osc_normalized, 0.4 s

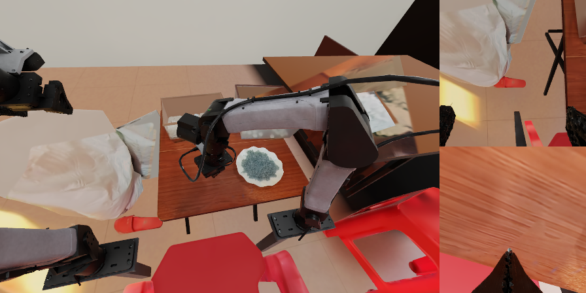R 178 -37 81, -2 0 -100, 38 -92 0, 2. L 273 348 306, 44 -2 -90, -3 -100 1, 94. Camera -104 28 577, 62 -17 -77, -19 -98 7

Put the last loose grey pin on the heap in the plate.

[0.070, -0.317, 0.151, 0.001, -0.011, -0.015, 0.99, 0.000, 0.000, 0.000, 0.000, 0.000, 0.000, -1.00]
